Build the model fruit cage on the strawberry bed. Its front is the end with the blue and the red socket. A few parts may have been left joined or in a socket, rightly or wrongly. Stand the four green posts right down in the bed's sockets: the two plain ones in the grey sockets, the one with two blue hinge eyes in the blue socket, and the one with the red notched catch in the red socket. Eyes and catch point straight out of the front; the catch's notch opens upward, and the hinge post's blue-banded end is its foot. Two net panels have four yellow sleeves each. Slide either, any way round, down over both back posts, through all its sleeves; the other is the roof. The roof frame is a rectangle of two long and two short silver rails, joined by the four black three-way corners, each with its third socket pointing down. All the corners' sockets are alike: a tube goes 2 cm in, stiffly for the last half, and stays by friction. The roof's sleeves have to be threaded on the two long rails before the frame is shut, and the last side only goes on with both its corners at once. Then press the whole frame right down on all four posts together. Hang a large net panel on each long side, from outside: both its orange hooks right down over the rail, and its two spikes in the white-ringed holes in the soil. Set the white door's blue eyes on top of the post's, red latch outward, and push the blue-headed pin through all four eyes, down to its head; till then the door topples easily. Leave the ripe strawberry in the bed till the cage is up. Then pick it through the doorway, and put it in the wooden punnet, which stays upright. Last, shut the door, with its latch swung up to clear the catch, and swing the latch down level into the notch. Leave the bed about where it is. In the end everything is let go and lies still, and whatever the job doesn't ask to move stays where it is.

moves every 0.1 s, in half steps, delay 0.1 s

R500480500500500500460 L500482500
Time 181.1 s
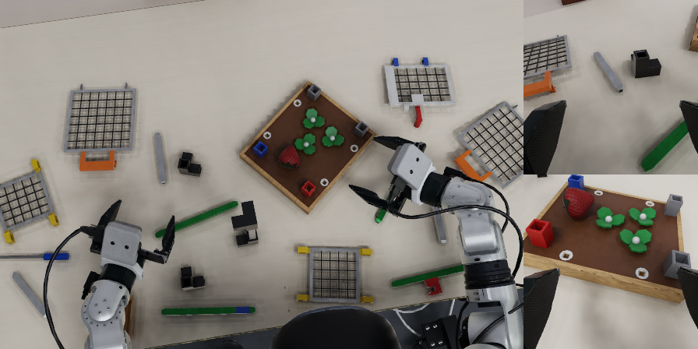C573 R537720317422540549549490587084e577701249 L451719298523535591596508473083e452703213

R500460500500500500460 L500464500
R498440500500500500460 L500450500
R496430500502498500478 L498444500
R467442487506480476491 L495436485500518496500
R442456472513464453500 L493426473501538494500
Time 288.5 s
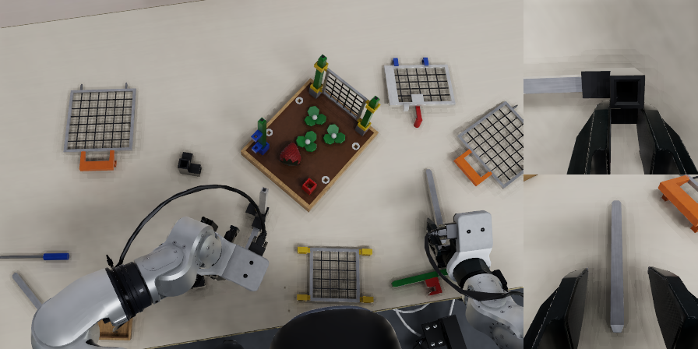C573 R570728296491557582599498512043e595670232 L483728276522597490459500409017e440671252

R499504494
R499504494
R498502496
R498502496
hold
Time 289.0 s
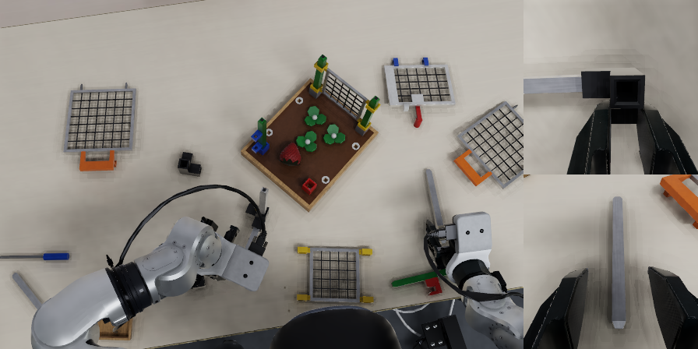C573 R570728295491558581599499512043e595670232 L483728276522597490459500409017e440672252

hold
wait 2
L500508500
L500514502
L500516502
L500514502
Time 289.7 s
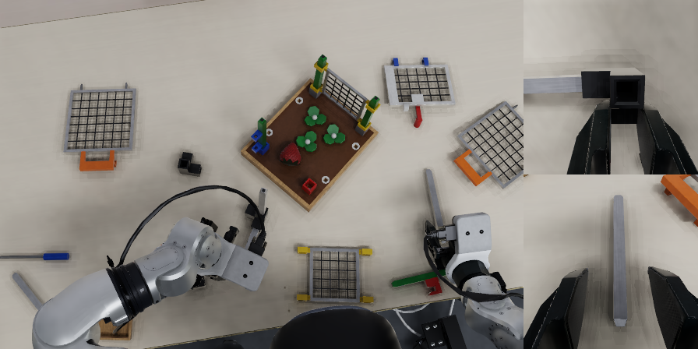C573 R569728295491558581599499512043e595670231 L483729276522597490460499409017e440672252

L500514500
L502512500
L502510500
L502510500
L500508500
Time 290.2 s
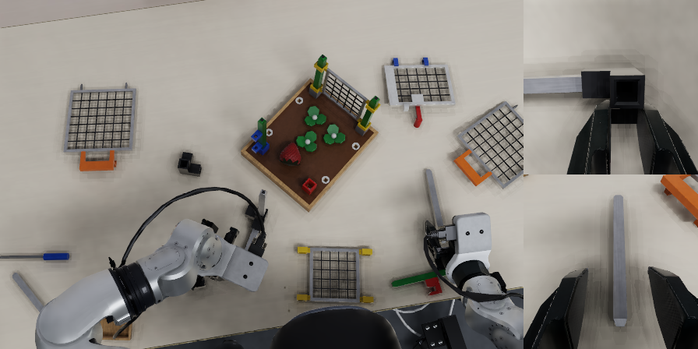C573 R569728295491558581599499512043e595670231 L483732276522597490460500408017e440674252

L502504500
hold
hold
hold
R500500500500500500485 L500500500500502498518
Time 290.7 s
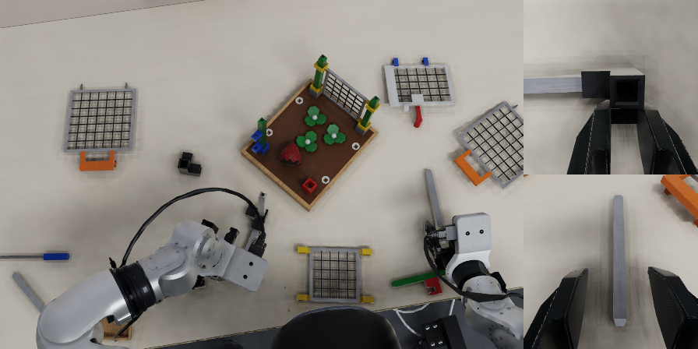C573 R569728295491558581599499512043e595670231 L483733276522597490460500409017e440674252

R502502500500502500485 L500500500500500498518
R500502500500502500492 L500498500500500498514
L498496500
L494478501
L492462503
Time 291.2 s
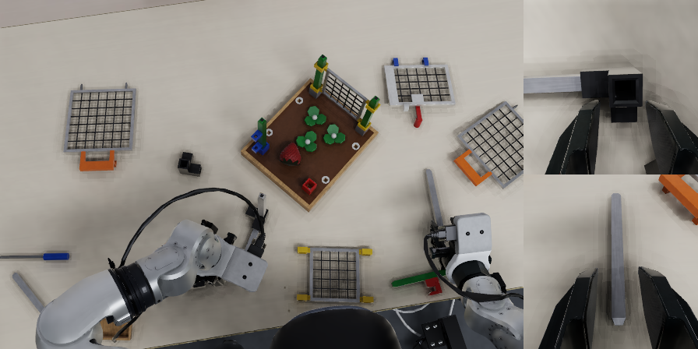C573 R570728295492558581599499511029e595670231 L482733276522597490459500409033e440673251

L489444505501496494500
L490436503501494490500
L471414509503474468500
L456396514507456446500
L448388521511442429500
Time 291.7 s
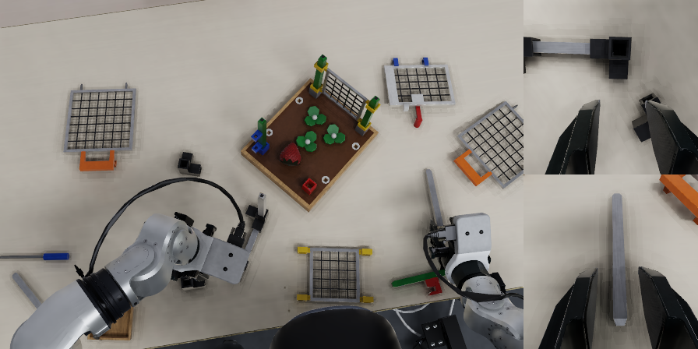C573 R570728295492558581599499511029e595670231 L475720277531595495471504404033e436665244

L455386530518440421500
L452392538520436420500
L446396541522434420500
L438408542522432422500
L428420539519430423500
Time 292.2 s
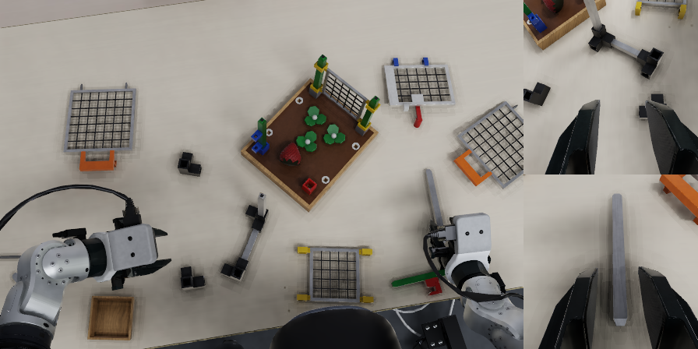C573 R570728295492558581599499511029e595670231 L462701281570566527525513404033e434653226

L426440535517432429500
L425456531514436437500
L446474521510458463500
L467486511506478482500
L484494504502490496500
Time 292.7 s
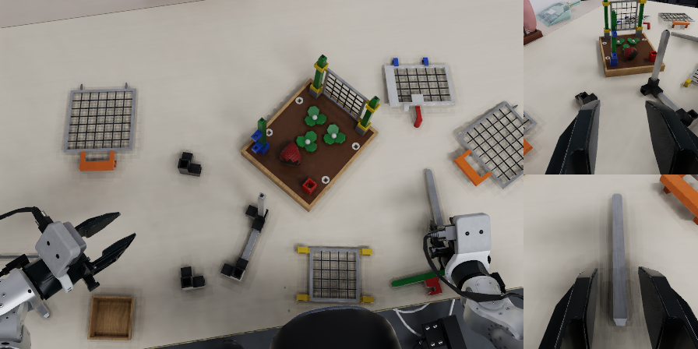C573 R570728295492558581599499511029e595670231 L450692287573530561564500423033e434652224

L488498503502494500500
L490498501
L490498501
L490498501
L492498501
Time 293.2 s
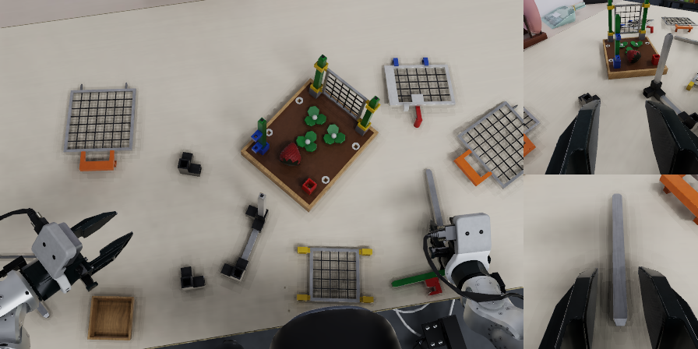C573 R570728295492558581599499511029e595670231 L449691287572529563566500425033e434652224

L496500500
hold
hold
hold
R501508512
R500516524
